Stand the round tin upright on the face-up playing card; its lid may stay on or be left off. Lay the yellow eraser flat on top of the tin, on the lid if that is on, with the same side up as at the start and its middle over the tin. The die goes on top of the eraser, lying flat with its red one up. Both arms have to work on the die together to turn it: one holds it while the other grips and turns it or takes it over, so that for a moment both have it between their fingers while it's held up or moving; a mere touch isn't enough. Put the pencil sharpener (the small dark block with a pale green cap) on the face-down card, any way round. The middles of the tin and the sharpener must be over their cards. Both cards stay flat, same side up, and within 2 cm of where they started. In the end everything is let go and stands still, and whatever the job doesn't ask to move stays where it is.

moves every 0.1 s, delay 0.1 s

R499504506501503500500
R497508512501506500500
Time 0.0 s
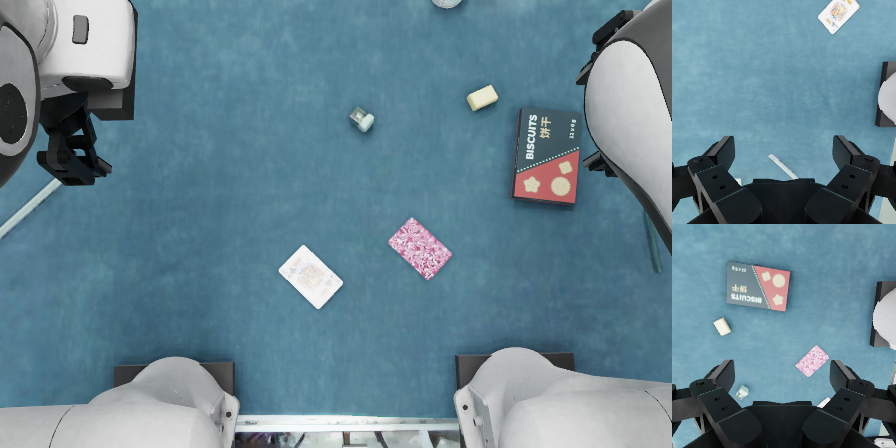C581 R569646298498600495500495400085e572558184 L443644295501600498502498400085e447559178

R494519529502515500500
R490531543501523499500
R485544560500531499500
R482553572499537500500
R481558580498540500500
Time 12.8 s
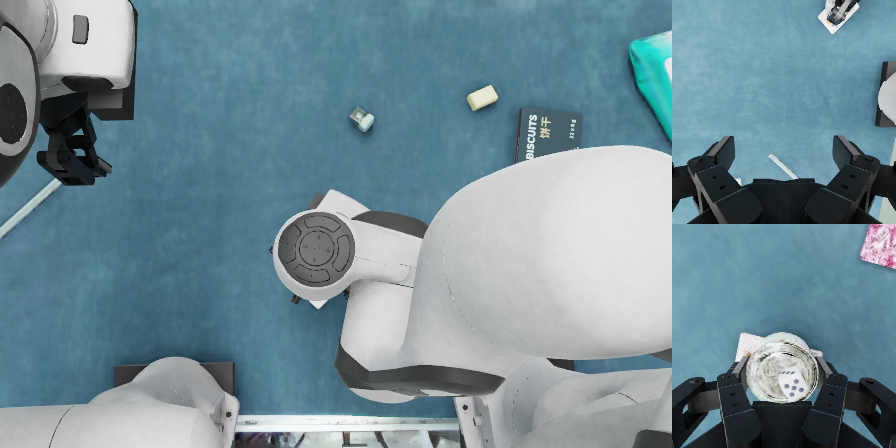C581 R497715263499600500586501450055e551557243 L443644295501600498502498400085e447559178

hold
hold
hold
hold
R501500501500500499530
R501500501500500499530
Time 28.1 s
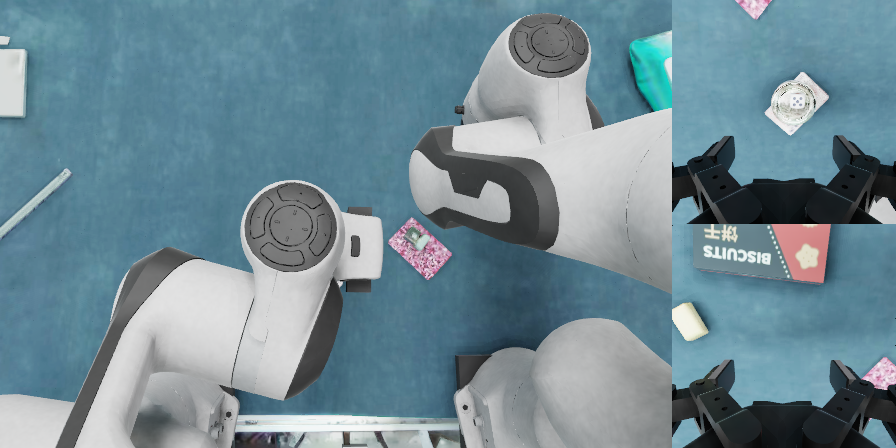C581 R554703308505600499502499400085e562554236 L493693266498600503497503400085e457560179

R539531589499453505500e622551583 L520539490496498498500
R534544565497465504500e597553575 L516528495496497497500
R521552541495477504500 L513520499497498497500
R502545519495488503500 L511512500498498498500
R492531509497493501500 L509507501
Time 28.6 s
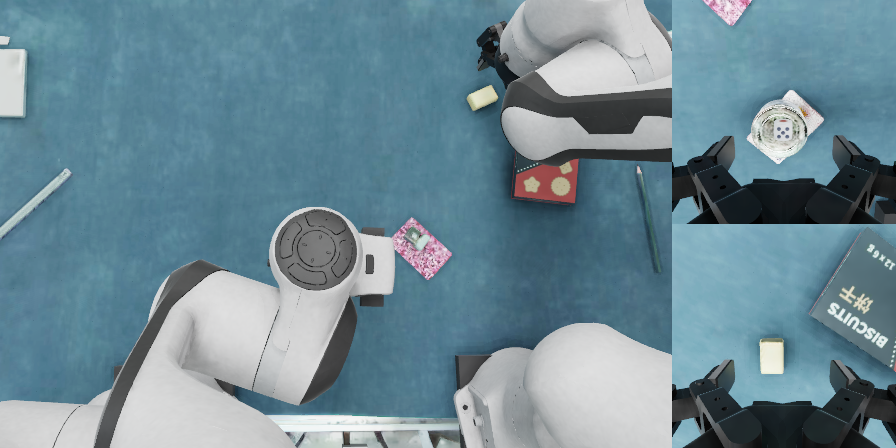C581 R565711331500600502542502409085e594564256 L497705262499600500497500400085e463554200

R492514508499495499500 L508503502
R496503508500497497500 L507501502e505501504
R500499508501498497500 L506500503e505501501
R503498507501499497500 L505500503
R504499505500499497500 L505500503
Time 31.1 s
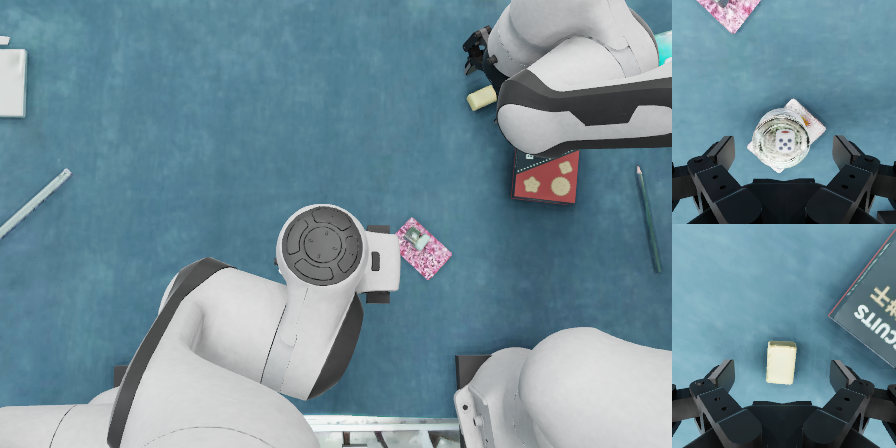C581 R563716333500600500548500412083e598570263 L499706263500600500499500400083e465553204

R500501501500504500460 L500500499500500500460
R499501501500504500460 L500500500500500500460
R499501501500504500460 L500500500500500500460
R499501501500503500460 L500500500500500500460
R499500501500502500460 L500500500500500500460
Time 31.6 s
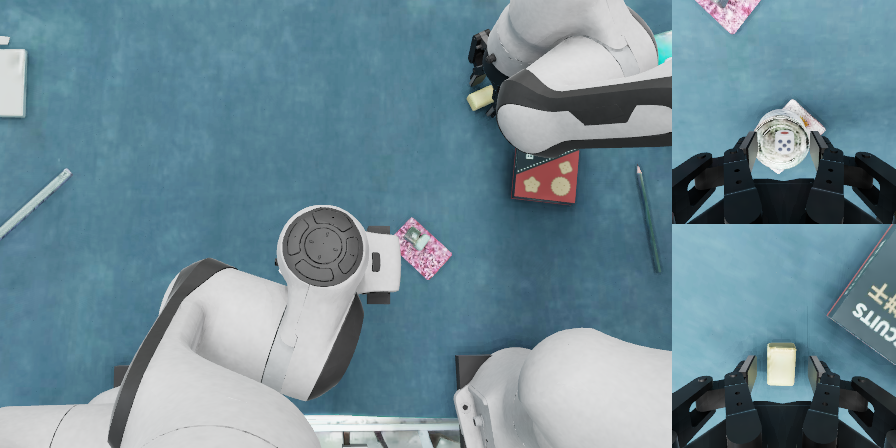C581 R564717333500600500544499410043e597570264 L499706263500600500499500400042e465553204

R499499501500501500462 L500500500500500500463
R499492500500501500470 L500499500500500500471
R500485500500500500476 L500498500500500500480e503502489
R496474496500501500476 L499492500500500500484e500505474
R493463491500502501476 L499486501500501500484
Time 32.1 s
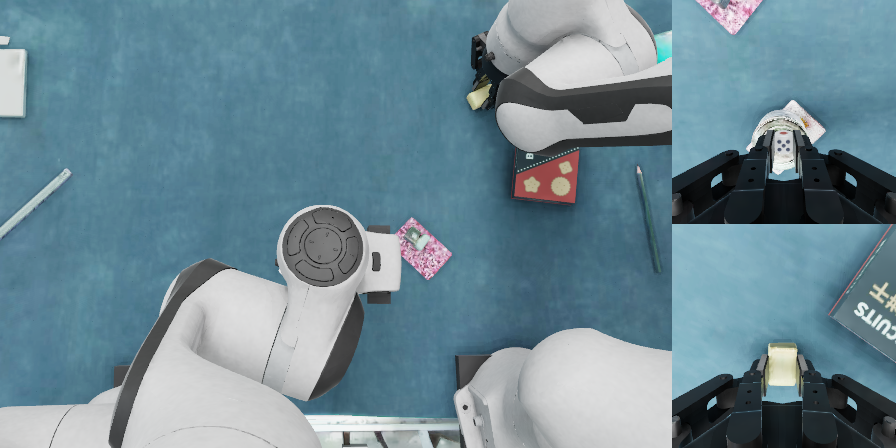C581 R563716334500600500543500410023e597569263 L499706262500600500500500400016e465554203

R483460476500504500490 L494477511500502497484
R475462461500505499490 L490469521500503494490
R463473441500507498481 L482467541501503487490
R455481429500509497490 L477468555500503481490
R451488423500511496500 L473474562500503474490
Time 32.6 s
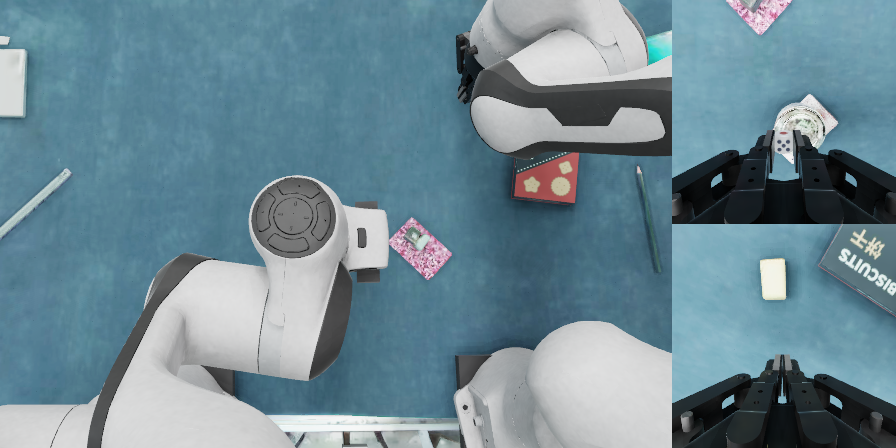C581 R550704327496600499537501407001e591562254 L496699270507600501502501400016e463554197

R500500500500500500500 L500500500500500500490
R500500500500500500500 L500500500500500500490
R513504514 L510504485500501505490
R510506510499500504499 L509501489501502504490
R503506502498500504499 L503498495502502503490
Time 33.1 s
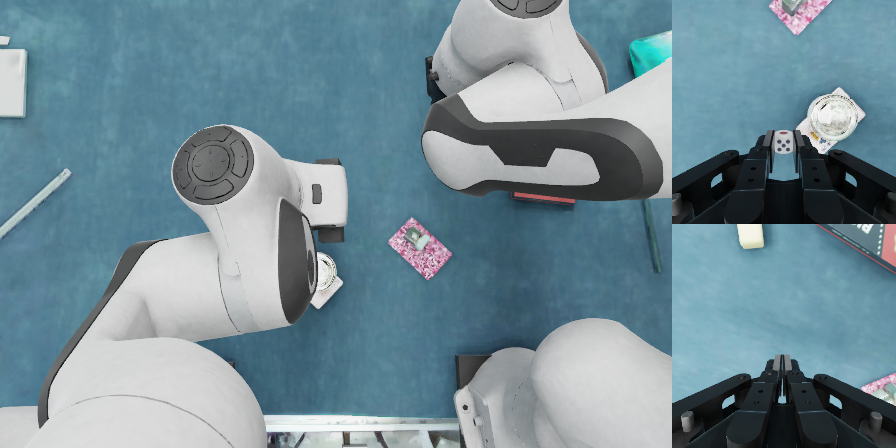C581 R541701319497600500533501406001e580556247 L493697278517598501504500400016e461553201

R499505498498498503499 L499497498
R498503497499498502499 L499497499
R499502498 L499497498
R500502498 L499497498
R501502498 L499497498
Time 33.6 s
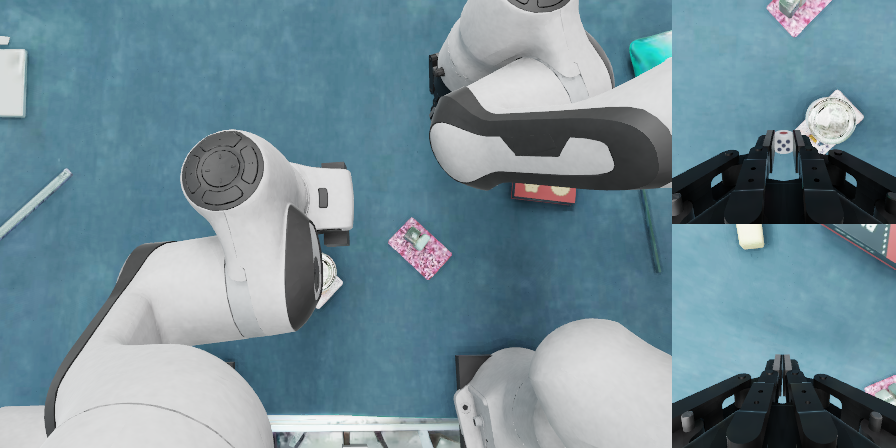C581 R541701320495600499532500405001e583557249 L493697278517599501504501400016e461553200

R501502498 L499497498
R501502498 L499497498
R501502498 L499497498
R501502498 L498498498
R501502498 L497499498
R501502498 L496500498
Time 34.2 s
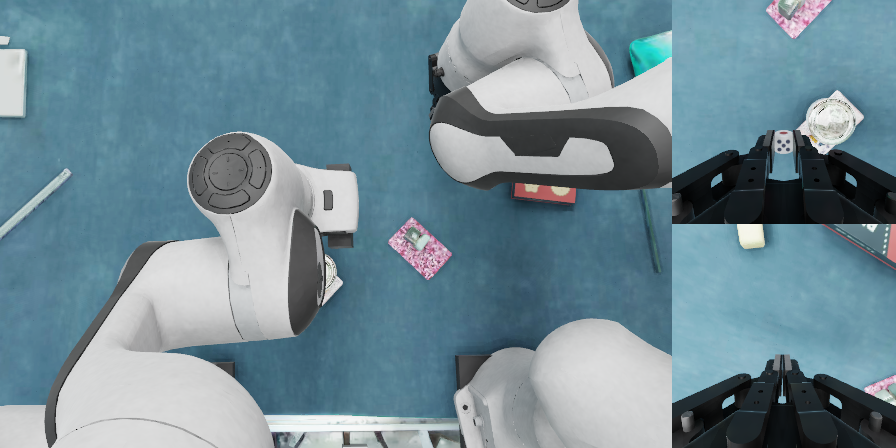C581 R541701320495600499533500406001e583557249 L494696278516599503502502400016e461554199

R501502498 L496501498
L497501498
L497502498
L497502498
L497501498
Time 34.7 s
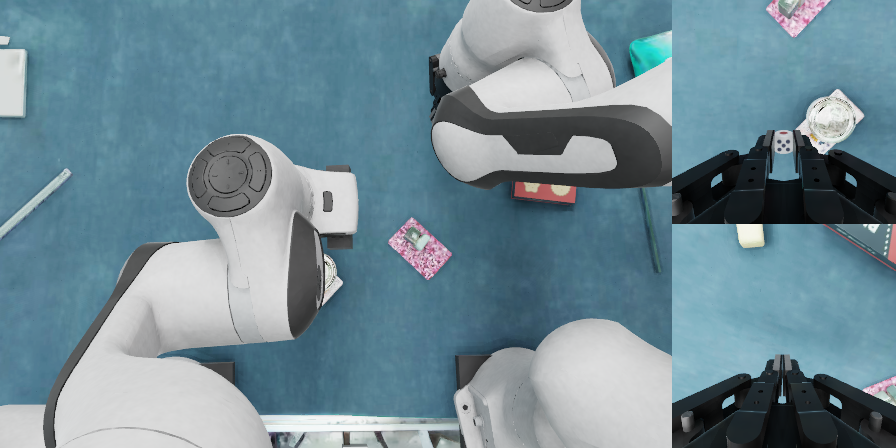C581 R542702320494600498534500406001e583558249 L493696278515599503502503400016e461554198

L498501498
R506501503500499500540 L498501498
R511502507500498499540 L498501498
R526505517500496499540 L498501498
R538508527500495498540 L498501498
R551511537500493498540 L498501498
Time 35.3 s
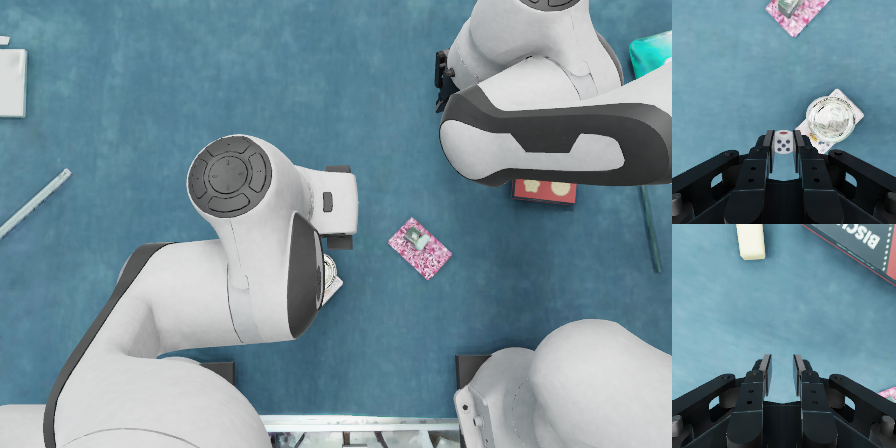C581 R546703321496600499536500407025e585558250 L493696278515599503502503400016e461554198

R558514544500491498540 L498501499
R554519543500491499540
R547524540500492499540
R531528530499494500531
R517530523499496500524
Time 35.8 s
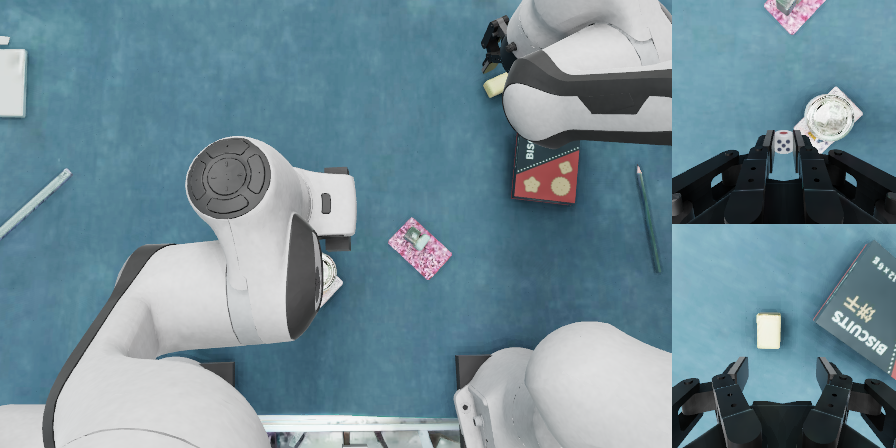C581 R568709334499600500545500411065e595564257 L493696277515599503502502400016e461554198

R505525516499498500515e510521525
R499519513500499500507e503516520
R497510512
R497502512
R498498512
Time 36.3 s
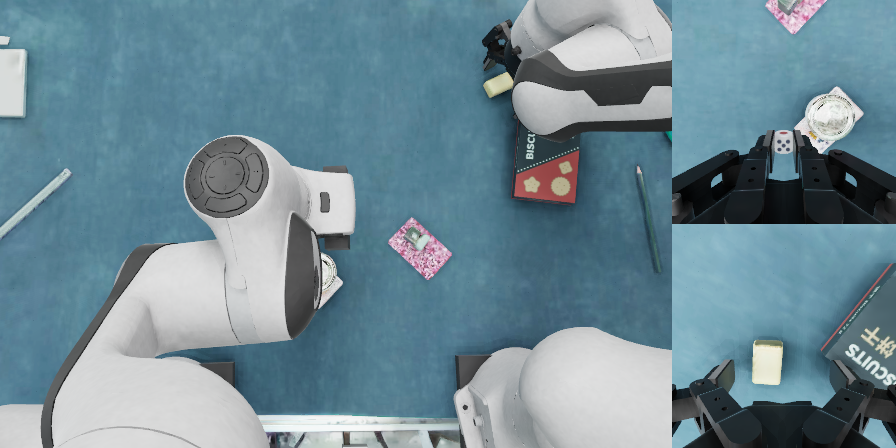C581 R571718336499600497548498412085e600571264 L493696278515599503502502400016e461554198

R499496512
R499496511
R499496511
R499497510
R499497510
R499497510
R499497510
R499497510
R499497509
R499498506
R499499503
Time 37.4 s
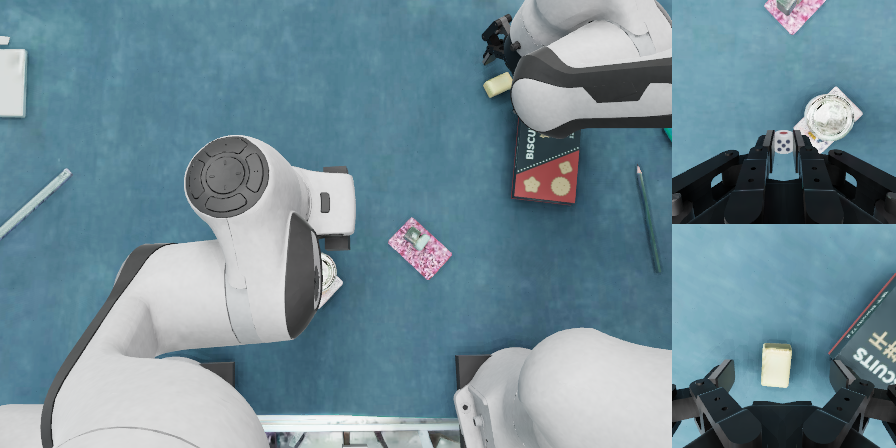C581 R571717338499600499549499413085e599571265 L493696277515599503502502400016e461554198

hold
hold
hold
R499500501500502500460 L498498507499500497490
R498500501500503500460 L495497513499501495490
R498500502500503500460 L488494527499501487490
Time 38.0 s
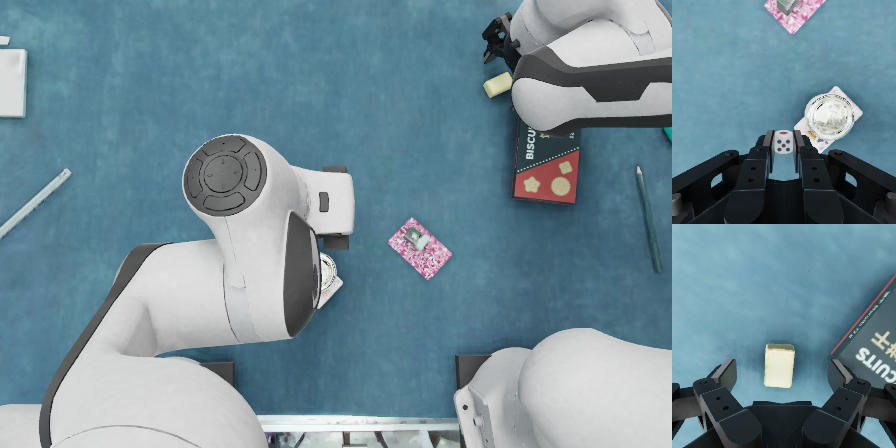C581 R571717339499600499547500412077e599571265 L492696278516599502502502400016e460553199

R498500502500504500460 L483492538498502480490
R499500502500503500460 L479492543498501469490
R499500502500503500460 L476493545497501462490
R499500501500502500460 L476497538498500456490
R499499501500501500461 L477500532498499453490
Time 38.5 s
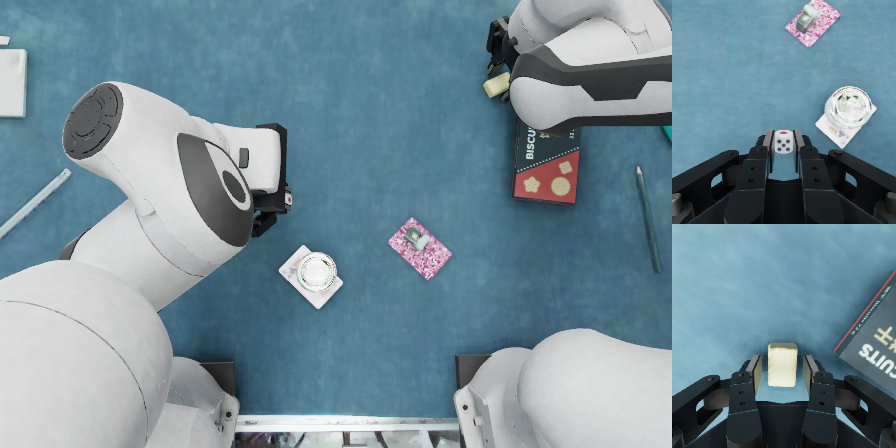C581 R570717339500600499544500410034e599572265 L484692288545589499498500400012e454552209

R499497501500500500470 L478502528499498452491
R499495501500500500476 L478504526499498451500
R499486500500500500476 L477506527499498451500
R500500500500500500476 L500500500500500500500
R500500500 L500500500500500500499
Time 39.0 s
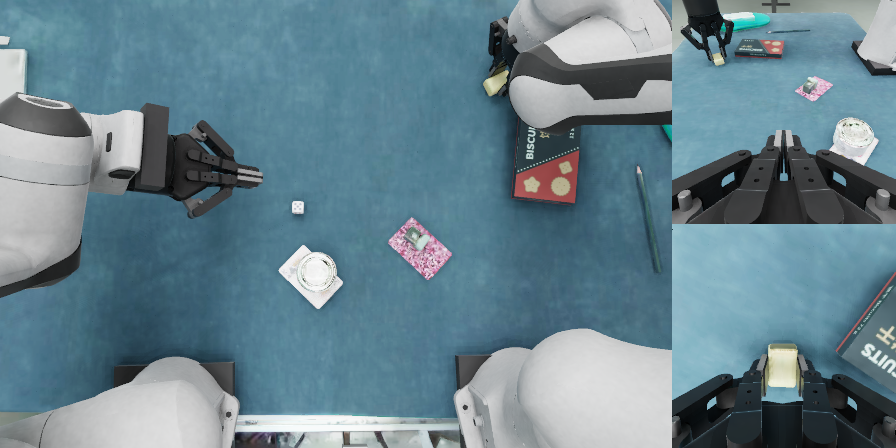C581 R570717340500600500544500410024e599572265 L475688294587550499499500400001e442553234

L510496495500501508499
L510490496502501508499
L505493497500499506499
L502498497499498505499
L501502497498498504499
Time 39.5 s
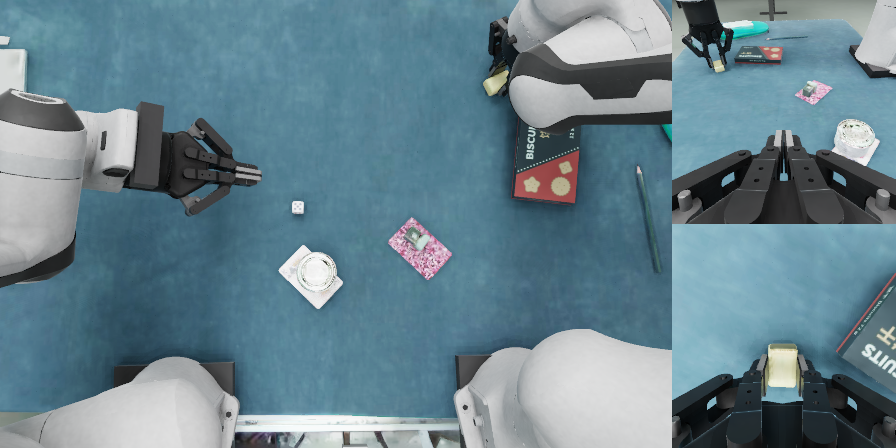C581 R570717340500600500544500410024e599572265 L476687294587550498497502400001e441553236

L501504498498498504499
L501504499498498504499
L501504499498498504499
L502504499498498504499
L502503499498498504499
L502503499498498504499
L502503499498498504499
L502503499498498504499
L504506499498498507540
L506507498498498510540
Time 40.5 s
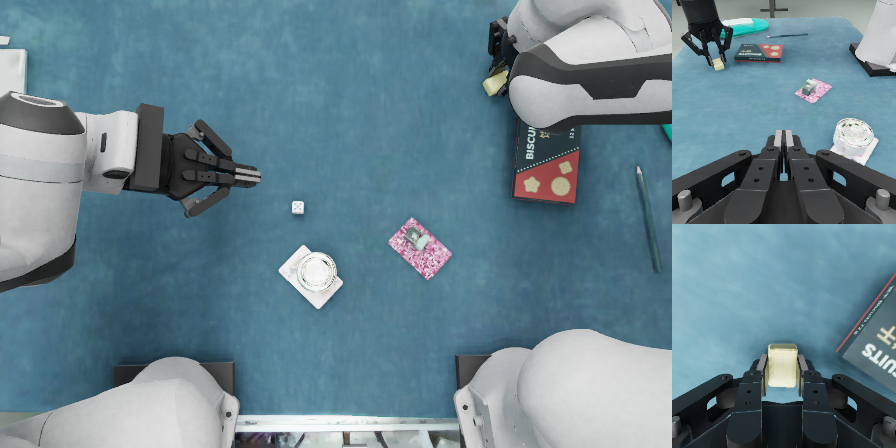C581 R570717340500600500544500410024e599572265 L476688293586552498497501400002e442553234

L510511497499498517540
L514514496499498524540
L519518494500498532537
L522519492501498538529
L523520491502498542521
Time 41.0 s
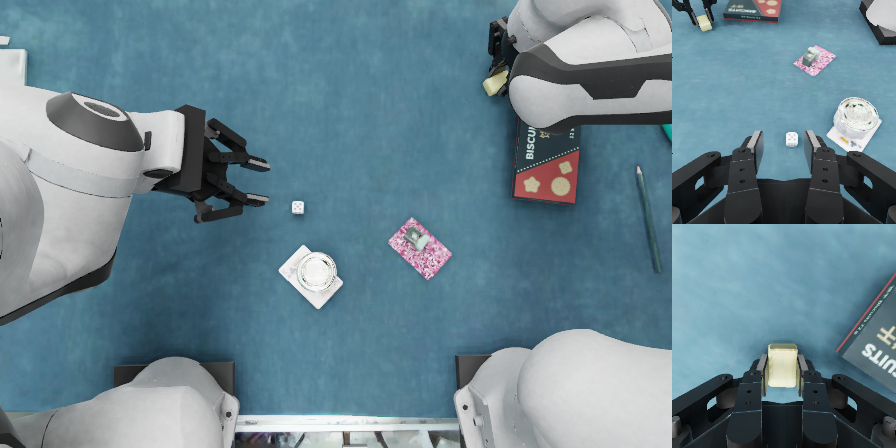C581 R570717340500600500544500410024e599572265 L479694292569573497498499400041e448552228

L522521490502498543512
L520522490502498542500
L518524491502499541500
L516527494502499535500
L515531495502498530500
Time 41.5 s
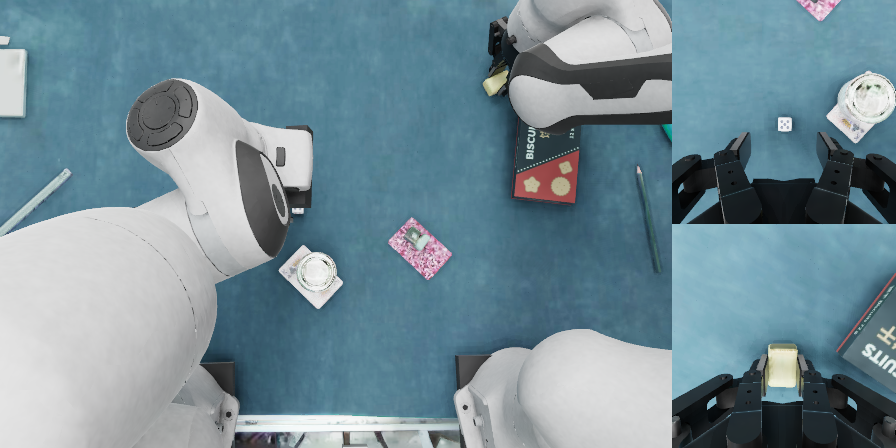C581 R570717340500600500544500410024e599572265 L487700289521598499498500400058e457551220

L512536497501498522500e488510568
L511540497500497515500e480514581
L511541498500497509500e476517584
L513541498499497504500e477520584
L513537500498497500500e479520576
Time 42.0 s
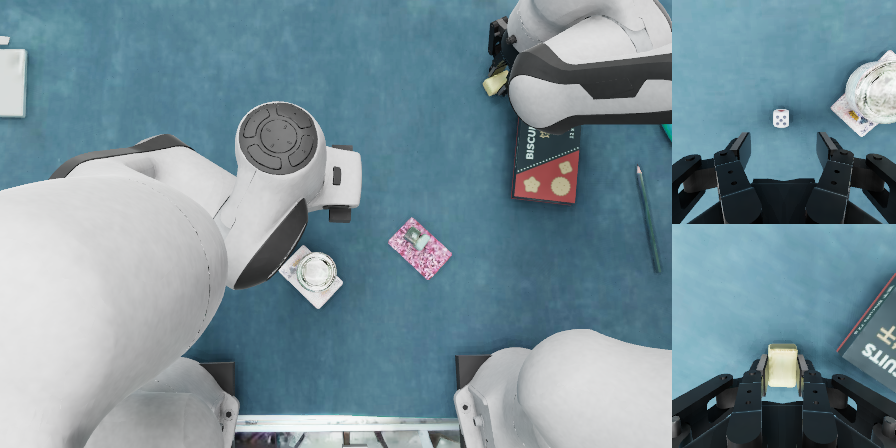C581 R570717340500600500543500410024e599572265 L487707288496600502497502400058e457553230

L511533501497497498500e483519566
L509526501496497497500
L508517502496497497500
L507510504498498498500
L506506505
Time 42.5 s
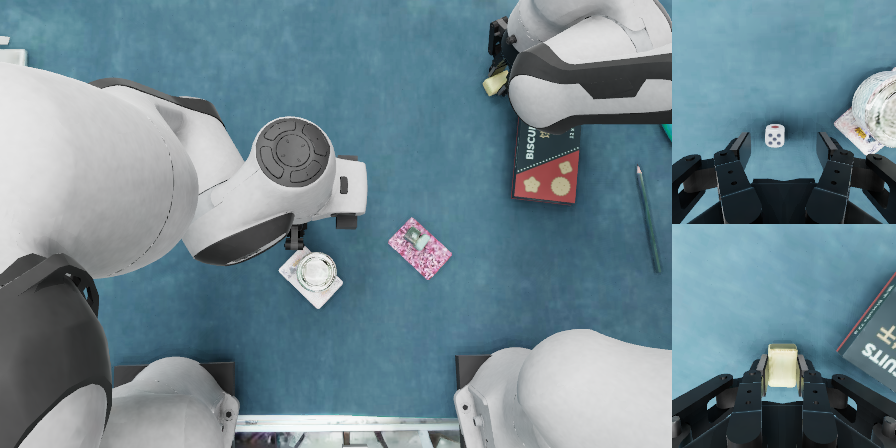C581 R570717340499600500543500410024e599572265 L489715287496600501499501400058e453556245

L505505505
L504505504
L504505504
L504505504
L503505504
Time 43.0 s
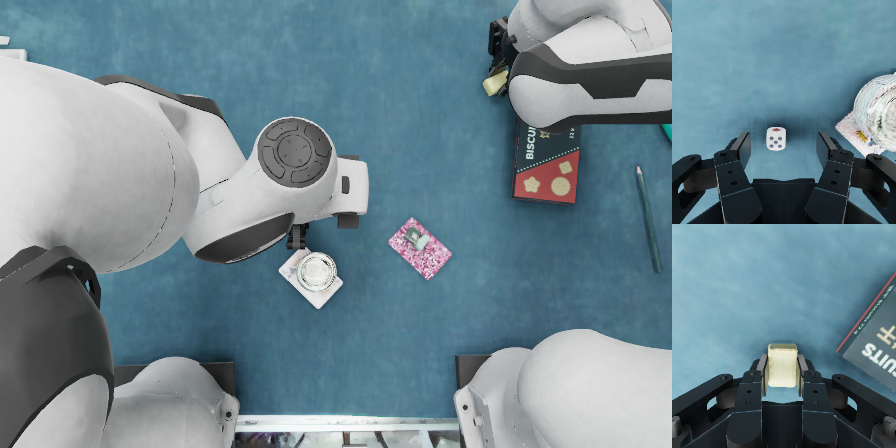C581 R570717340499600500543500410024e599572265 L490715287497600502499502400058e453557245

L503505504
L503505504
L503505503
L504505503
L504505503
L504504503
L503504502
L503504502
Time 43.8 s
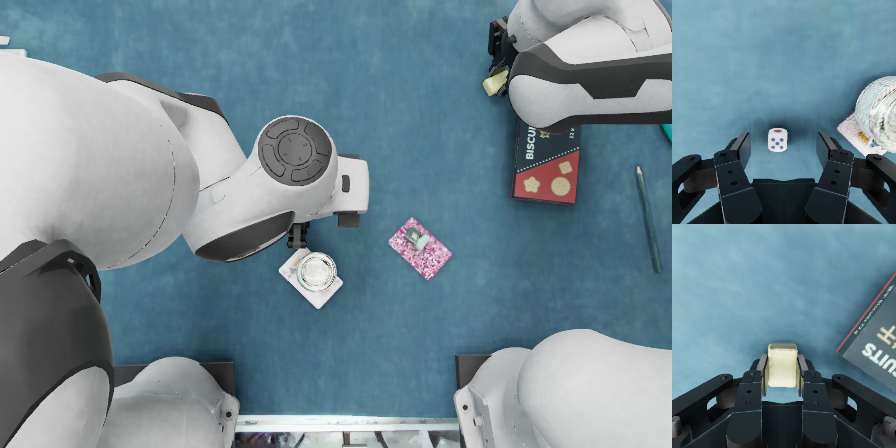C581 R570717340500600500543500410024e599572265 L490715287497600502499502400058e452557246

L502504502
L502504502
L502504502
L502504502
L503504502
L503504502
L502503501
L502502501
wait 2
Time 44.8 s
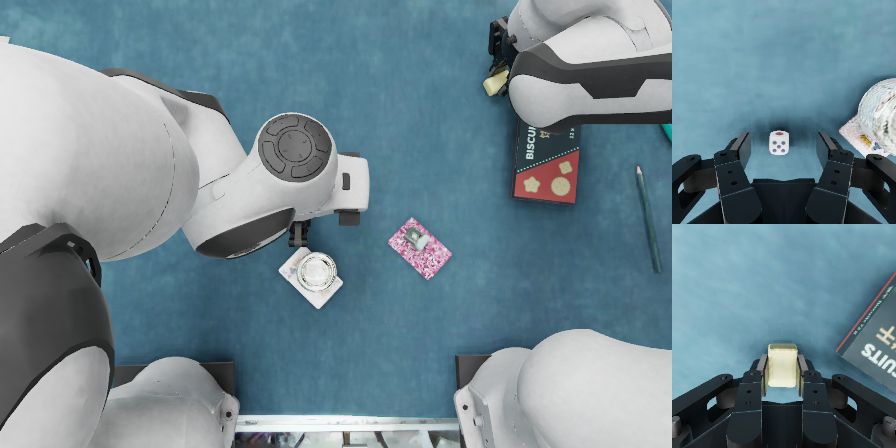C581 R570717340500600500544500410024e599572265 L490716288497600501500501400058e452558248

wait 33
L499499500
L499499501500501500500
L498497502499502499500
L497496502499503498500
L497496503499504498500
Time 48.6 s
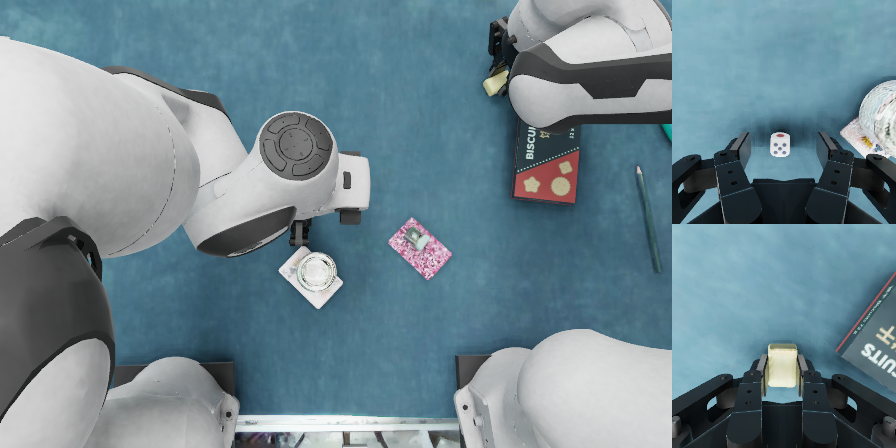C581 R570717340500600500544500410024e599572265 L491716288498600500500500400058e452558248

L496496503499504498500
L496496502500503498500
L497496501
L497497500
L498497499
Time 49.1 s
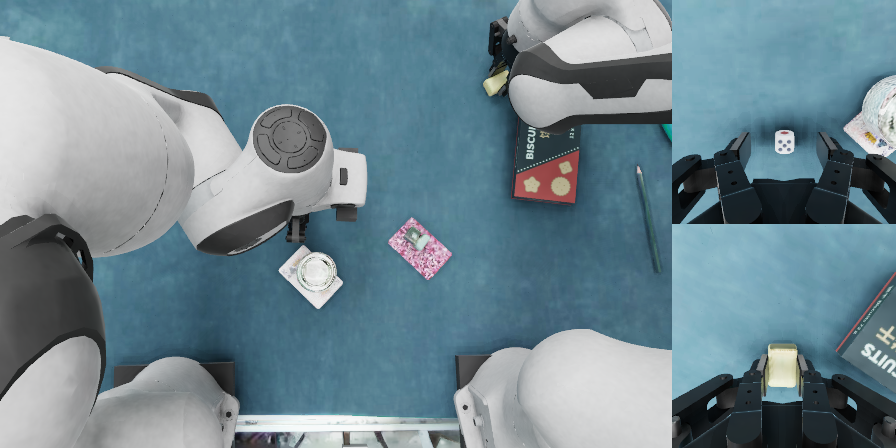C581 R570717340500600500544500410024e599572265 L490716289499600500498500400058e451558248

L498497499
L498497499
L498497499
L498497499
L498497499
L498497499
L498498498
L498499497
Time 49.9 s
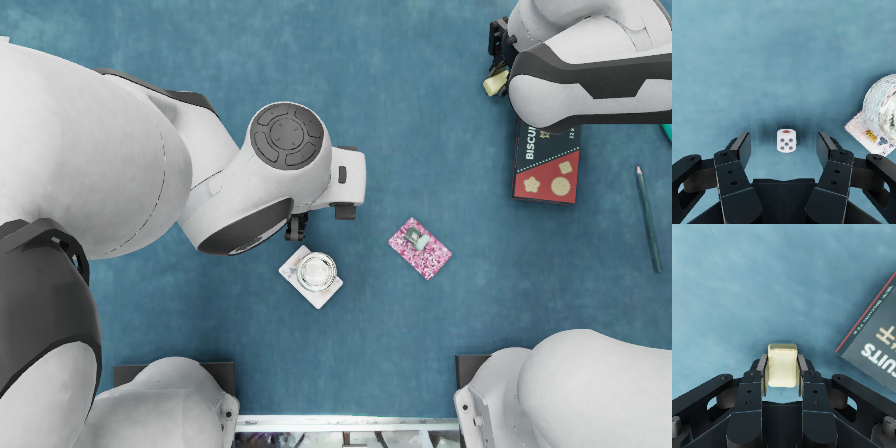C581 R570717340500600500544500410024e599572265 L490715289499600500497500400058e451557247

L499500497
L500500498
L501500498
hold
hold
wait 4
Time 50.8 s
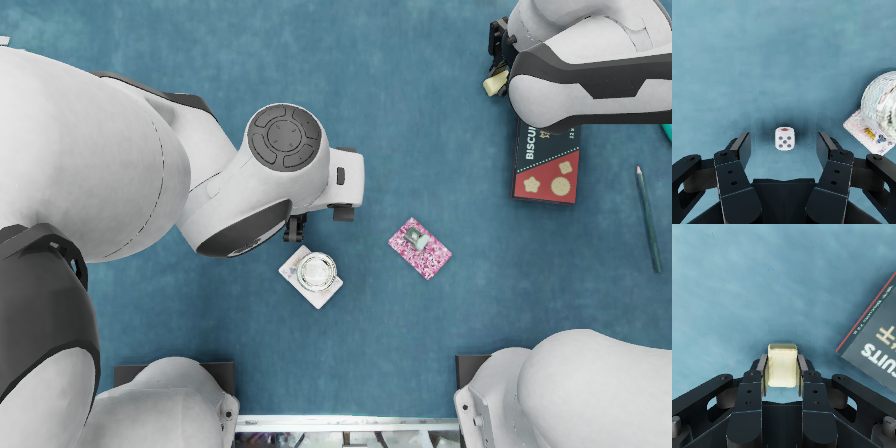C581 R570717340500600500544500410024e599572265 L489715289499600500496500400058e451557247

hold
hold
hold
hold
R500496500 L499500500500500500460
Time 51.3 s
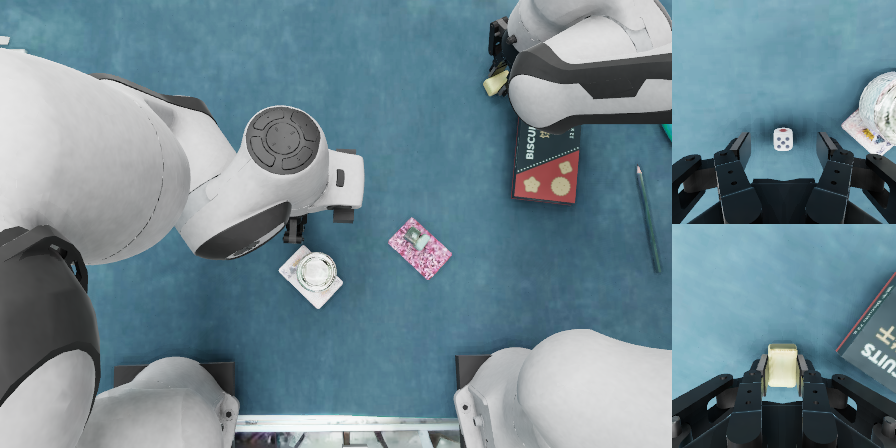C581 R570717340500600500544500410024e599571265 L490715289500600500496500400058e451557247

R500491500 L500500500500500500460
R498480498 L500500500500500500460
R497471496 L500500500500500500460
R488466485500502499490 L500500500500500500463
R481465474500503499490 L500500500500500500472
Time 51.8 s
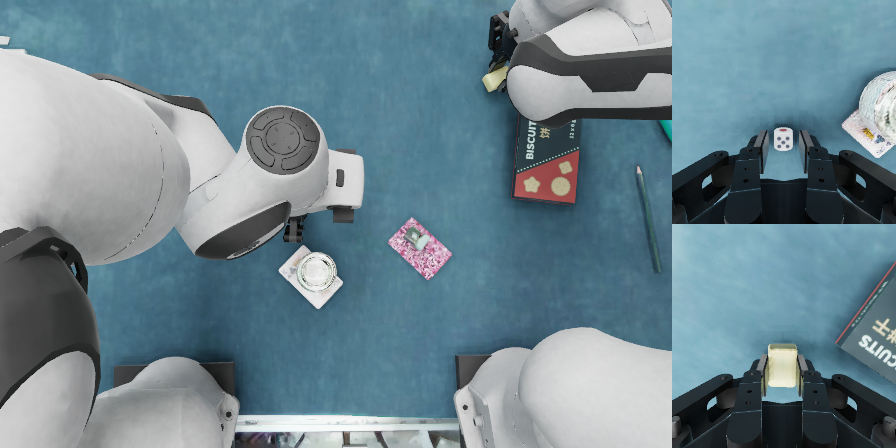C581 R569712340498600500543500410024e597569262 L490715289500600500496500400024e451557247

R467473456500506498490 L500497500499500500481
R457480443500508498490 L500494500499500500484
R449487434500510497490 L499486500500500499484
R445490432502512497490 L496480501500500499484
R446491432503513496490 L491475502500500493490
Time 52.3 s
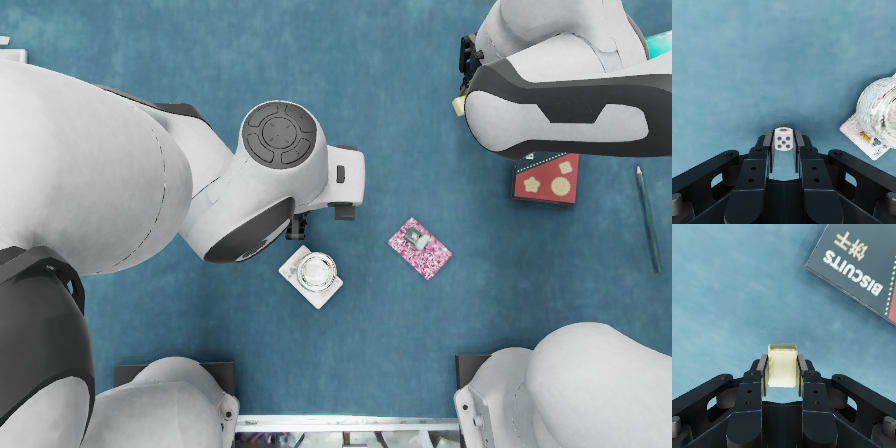C581 R552704324496600497536498407023e584559251 L491713289503600499497499400016e451556244

R449492433504514496490 L485472504500501487490
R452492435504513494490e392489417 L480474505500501476490e528490443
R451492435505512493490e403497408 L478474507499501465490e517492454
R443490434506512493490e422503401 L480472510499502453490e502494471
R439487434507511493490e443508398 L483470513500501441490e485496491
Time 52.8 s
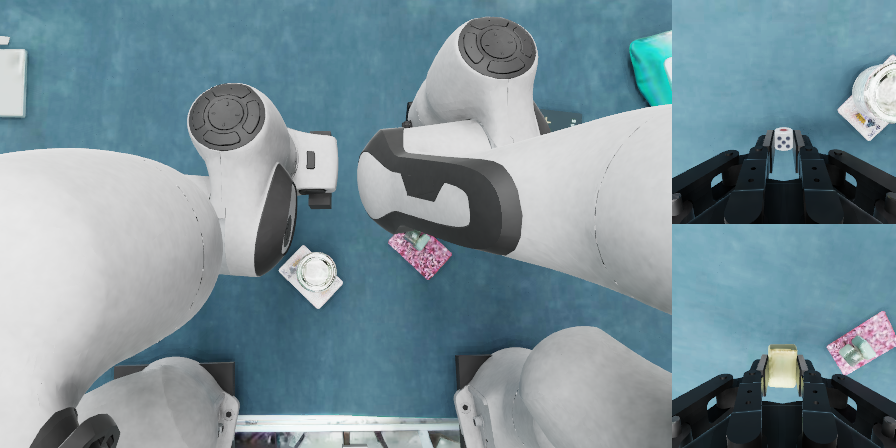C581 R530703298495600494519495402023e559553232 L485708290512599497499497400016e456553232

R440485437506510494490 L488467518502501431490e465500513
R443486441505512495490 L494463526505499424490e444505535
R448490447504512497490 L497459535508497420490e424514554
R451495450503512498490 L494459541509495420490e406525570
R463504462502509499490 L486463544508494425490e390539582
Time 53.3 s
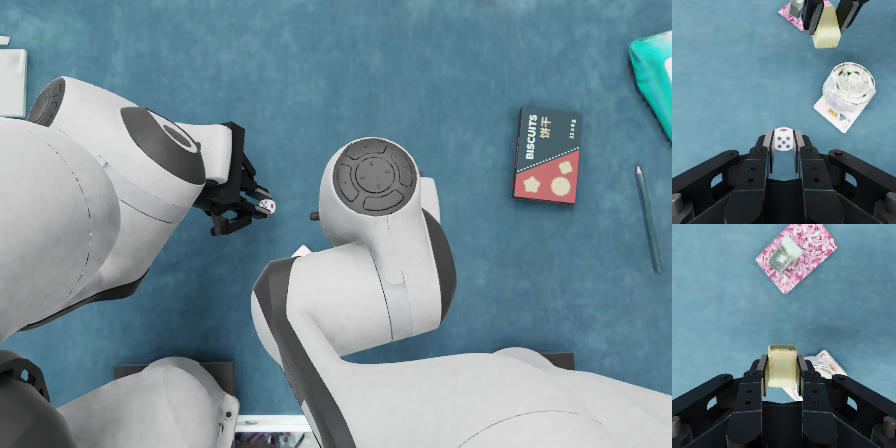C581 R507700273499600499507499400023e546556202 L478701288560579490495491400016e449553232

R471510472500507499490 L477473542505493433490
R481515485499505500490 L479488532501497445490
R486518495499505501490 L485495523499501452490
R487516500499504503490e487497532 L492500516498503463490
R486513500498503504490e490496531 L494502512498504472490
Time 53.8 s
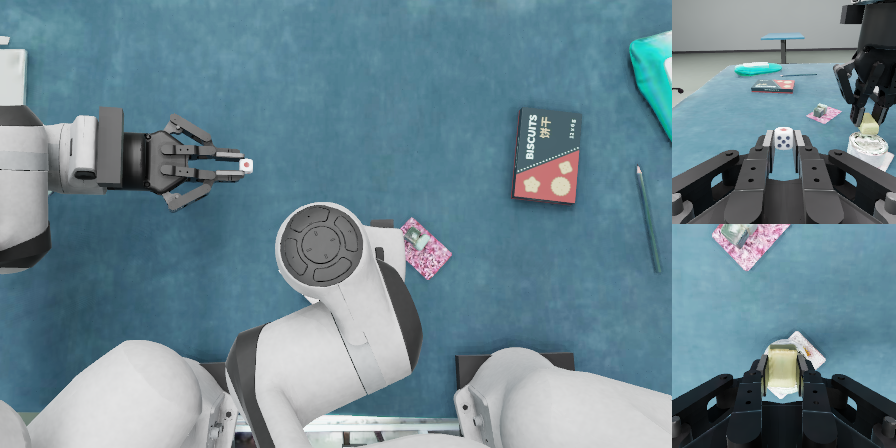C581 R502704264503600502502502400023e543558196 L470690298598520503503502400016e418565251

R484506499498502504490 L496503507498504482490
R484502499499500504490 L497502503498505489490
R484499499499500504490 L497501500498505494490
R485498499499499504490 L496501497498505496490
R485498499499499504490 L496501496498505496490
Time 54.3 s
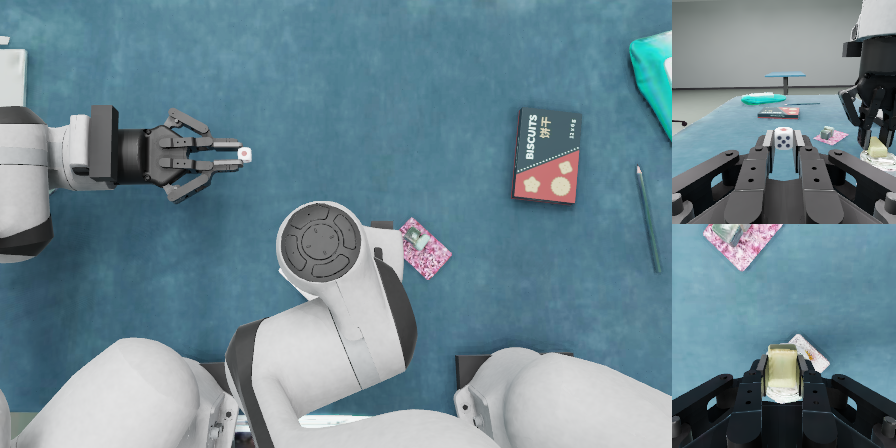C581 R502707264503600501499501400023e540559200 L470690302600503503503502400016e407575258

R486498499499500504490 L497501495498505497490
R486498499499500504490 L497501495498504497490
R486498499499500504490 L497501495498504497490
R486498499499499504490 L497501495498504497490
R486498499499499504490 L497501495498504497490
R488498499499499504490 L497501495498504497490
R490499499499500503490 L497502497498504497490
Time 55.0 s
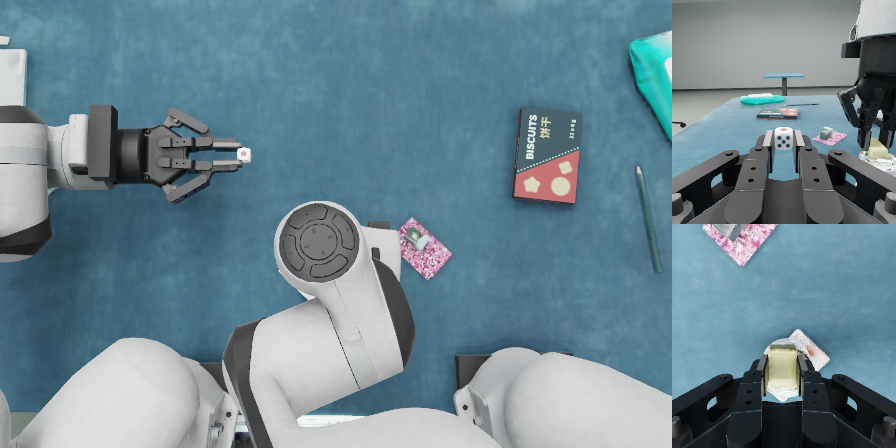C581 R500707264502600501499501400023e540559201 L470690301600503502502502400016e407575258

R492499499 L497503499498503498490
R492499499 L499503501498502498490
R492499499 L500502501
R492499499
R492499499
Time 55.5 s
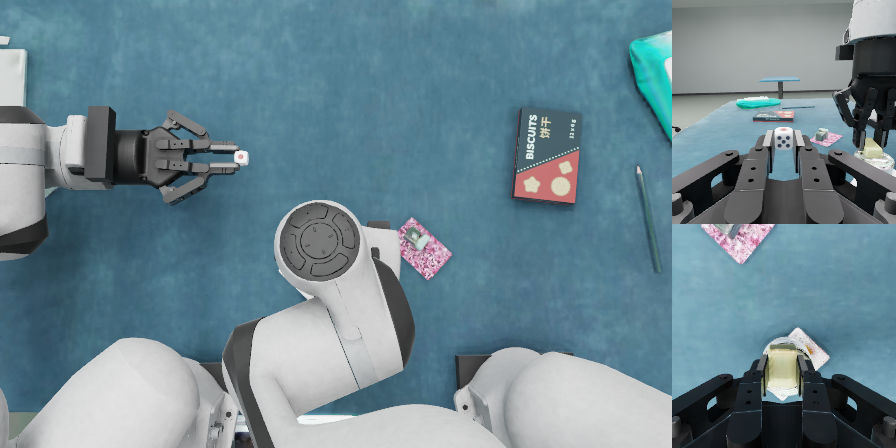C581 R500707264502600501499501400023e540558201 L469690301600501500500502400016e405577259

R492499499
R492499499
R493499499
R495499499
R497500499
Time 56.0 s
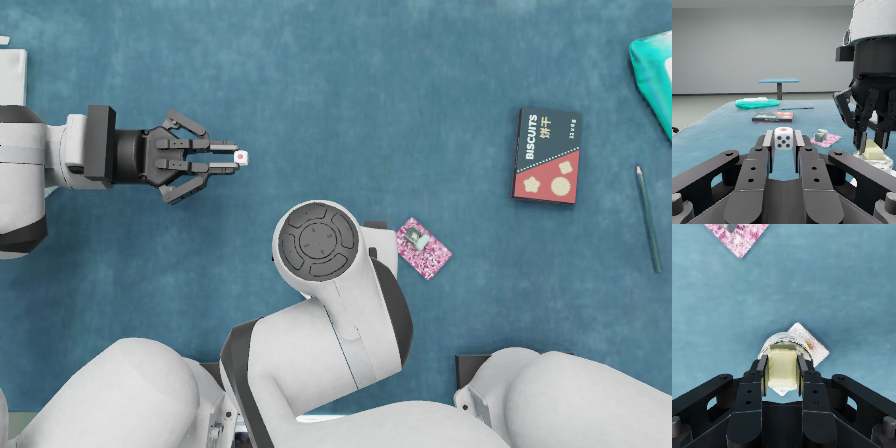C581 R499707264500600500499500400023e541558202 L469690301600500500500501400016e405578259

hold
hold
hold
hold
hold
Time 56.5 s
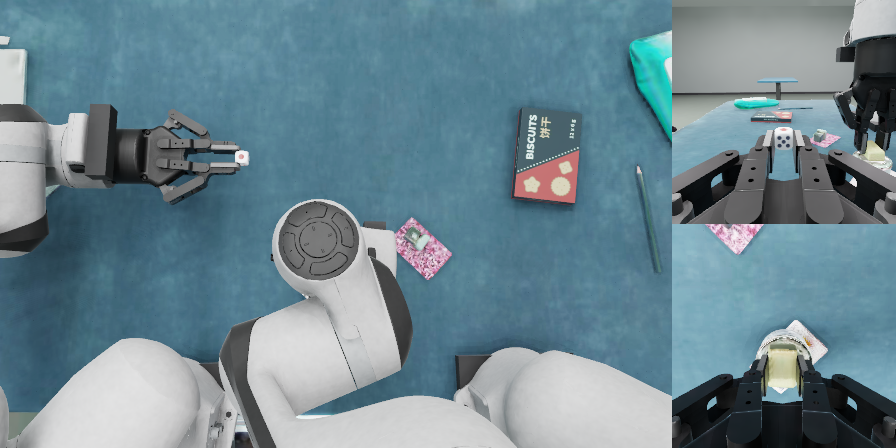C581 R498707264500600500499500400023e541558203 L469690301600500499499500400016e405578260

hold
R500499501500499500531
R500499501500499500531
R500497501500499500531
R501495501500499500523
R501486502500499500515
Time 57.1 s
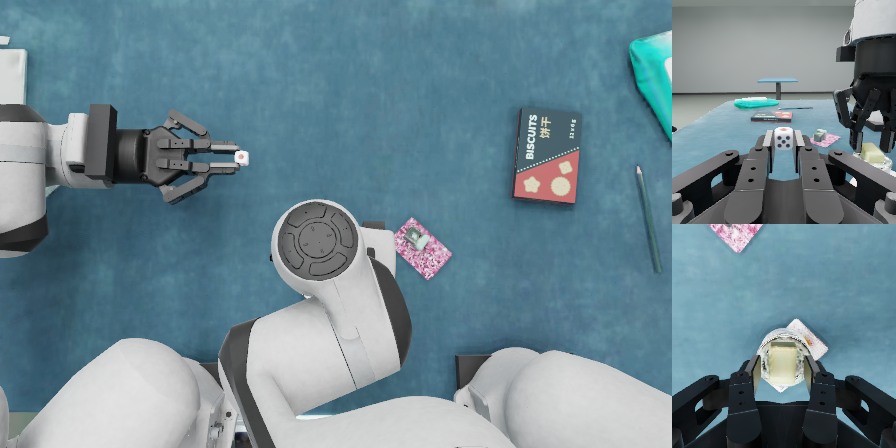C581 R498707264499600500499500400044e541558203 L469690301600500499499500400016e405578260

R500477502500499499507e513503467
R497470512e508506465
R494465524501498497500
R485464547502498497500
R478466564502498497500
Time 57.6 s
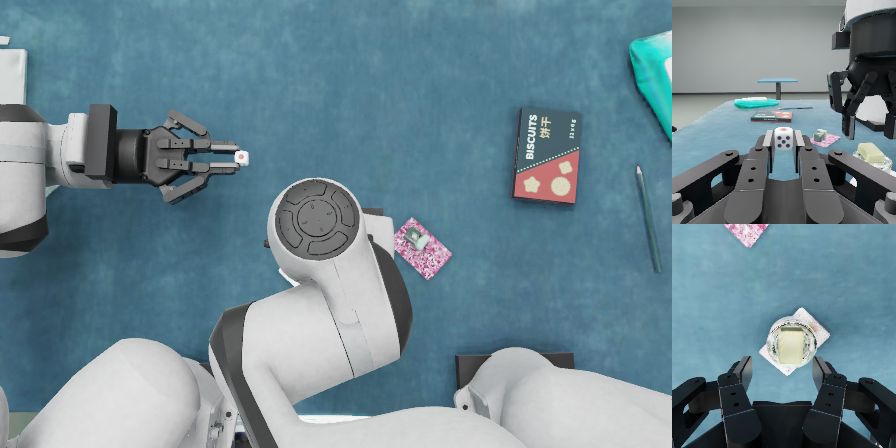C581 R495699268497600499498499400055e543558200 L469690301600500499499500400016e405578260

R472470575500499497500
R469475579499500497500
R468481567497501498500
R466486553497501498500
R470492531497500497500
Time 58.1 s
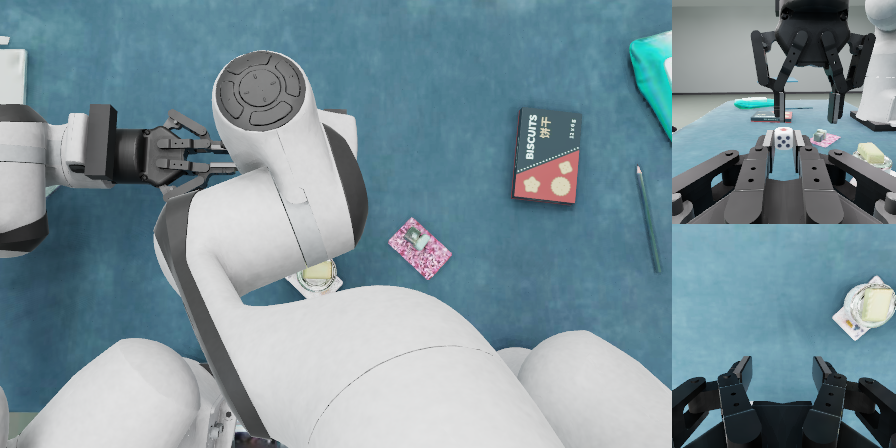C581 R484690295497600502499502400055e534560210 L469690301600500499499500400016e405578260

R475498514498498496500
R485503504499498494500
R493507499499498493500
R501508499500499493500
R505507499500500494500
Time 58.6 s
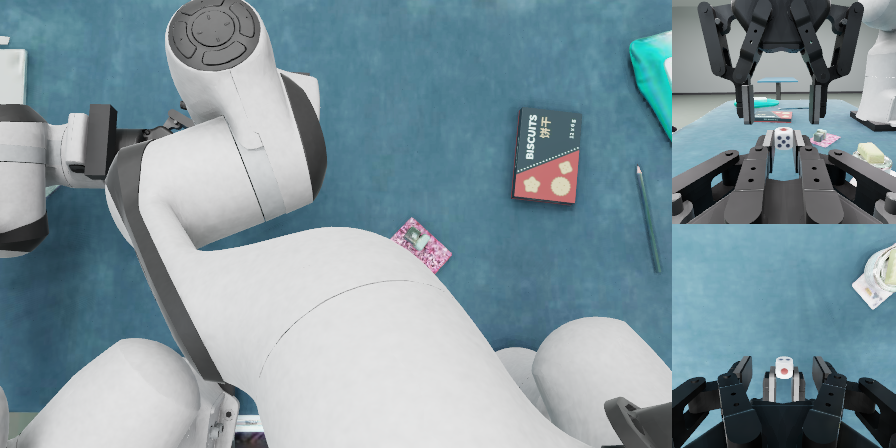C581 R474687301494600500500500400055e530562216 L469690301600500499499500400016e405578260

R507506500499501494500
R506505500499501495500
R506505499499501495500
R506505499499501495500
R506505498499501495500
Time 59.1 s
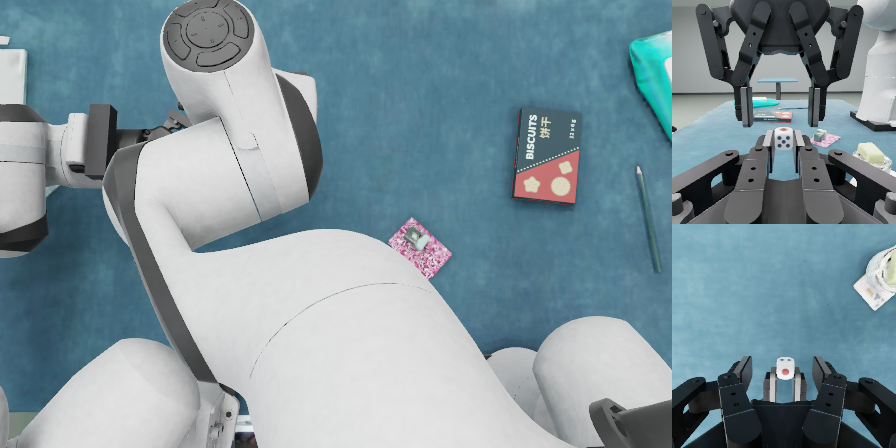C581 R474688301495600501500501400055e529562216 L469690301600500499499500400016e405578260

R506505498499501495500
R506505498499501495500
R506505498499501495500
R506505498499501495500
R505504500500501495500
R503502501501501496500
R502501502
hold
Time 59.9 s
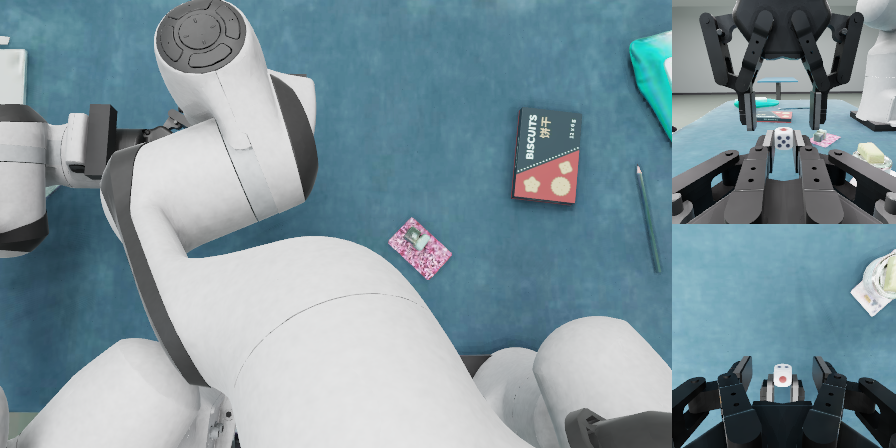C581 R475689301499600500500500400055e527564215 L469690301600500499499500400016e405578260

hold
hold
hold
hold
hold
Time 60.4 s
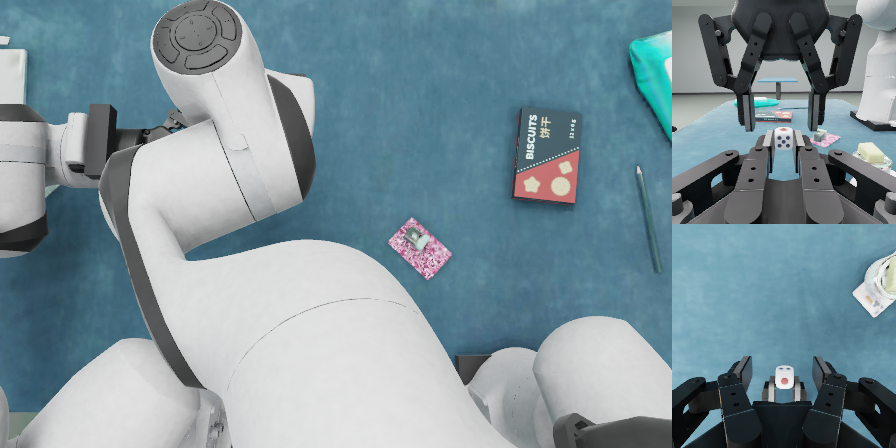C581 R475689301500600500500500400055e526564214 L469690301600500499499500400016e405578260

hold
hold
R500499499500500500460
R500499499500500500460
R501499499500500500460
